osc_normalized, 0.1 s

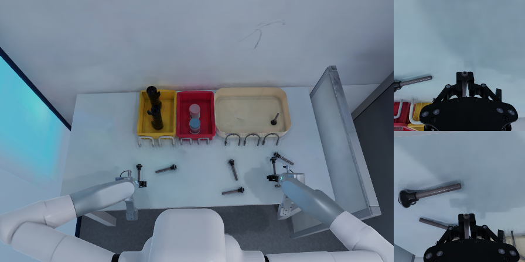R 372 -351 53, 37 1 -93, -3 100 0, 8. L 333 244 52, 31 2 -95, -5 100 0, 8. Camera 10 -15 1262, 43 1 -90, 1 -100 0

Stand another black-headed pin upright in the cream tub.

[0.011, 0.002, 0.007, 0.000, 0.000, 0.000, 1.00, 0.009, -0.001, 0.005, -0.006, -0.001, 0.004, 1.00]
